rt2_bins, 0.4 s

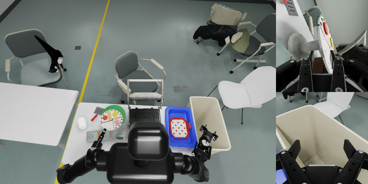R 374 -610 151, 72 -54 -44, -60 -80 -1, 87. L 284 310 145, 96 -21 -19, 12 -31 94, 36. Camera -135 25 1423, 55 2 -84, 7 -100 2

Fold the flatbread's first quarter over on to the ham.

0 128 128 128 128 128 128 0 143 124 132 128 128 128 150
